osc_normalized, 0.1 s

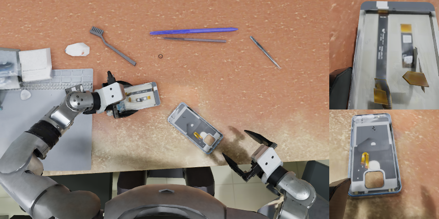R 142 -189 90, 59 61 -53, 71 -70 -1, 81. L 272 103 31, 20 -75 -63, -97 -24 -3, 74. Camera 139 -4 703, 15 1 -99, 2 -100 -1

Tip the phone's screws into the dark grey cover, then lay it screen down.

[0.000, 0.000, 0.000, 0.000, 0.000, 0.000, -1.00, 0.002, 0.007, -0.023, -0.008, 0.013, 0.011, -0.47]
